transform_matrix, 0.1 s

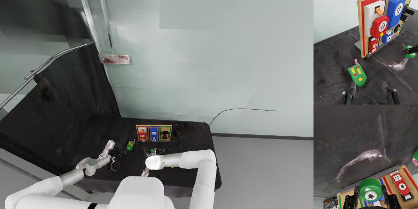R 450 1 88, 59 10 -80, 21 94 28, 46. L 419 224 154, 72 -49 -50, -56 -83 0, 56. Camera -41 -64 1186, 67 5 -74, 8 -100 1
right matrix: -0.775 0.214 0.595 0.450 0.337 0.936 0.103 0.001 -0.534 0.280 -0.797 0.088; gripper: 0.046
left matrix: 0.416 -0.557 0.718 0.419 -0.274 -0.830 -0.485 0.224 0.867 0.005 -0.499 0.154; gripper: 0.056

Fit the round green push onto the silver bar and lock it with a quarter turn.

right matrix: -0.598 0.382 0.705 0.464 0.613 0.785 0.095 -0.022 -0.516 0.489 -0.703 0.082; gripper: 0.031
left matrix: 0.416 -0.557 0.718 0.419 -0.275 -0.830 -0.485 0.224 0.867 0.005 -0.499 0.154
